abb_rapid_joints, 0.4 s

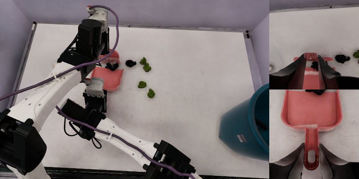R joints 64 144 120 -35 52 52, 363 151 59, 85 -7 -52, -9 -100 -1, 25. L joints -20 119 97 -11 -13 -8, 561 144 166, 85 -6 -52, -7 -100 0, 21. Camera 147 2 763, 34 1 -94, 4 -100 1
T_ROB_R: MoveAbsJ [63.9,143.8,120.5,-34.7,52.4,52.3], vmax, fine, tool0;
T_ROB_R: g_MoveTo 25.3;
T_ROB_L: MoveAbsJ [-20.5,118.5,97.3,-10.8,-12.9,-8.4], vmax, fine, tool0;
T_ROB_L: g_MoveTo 21.1;

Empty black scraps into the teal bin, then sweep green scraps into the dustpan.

T_ROB_R: MoveAbsJ [63.8,144.3,120.7,-35.2,51.8,51.9], vmax, fine, tool0;
T_ROB_R: g_MoveTo 0.0;
T_ROB_L: MoveAbsJ [-22.1,111.8,90.9,-14.2,-13.4,-10.1], vmax, fine, tool0;
T_ROB_L: g_MoveTo 0.0;
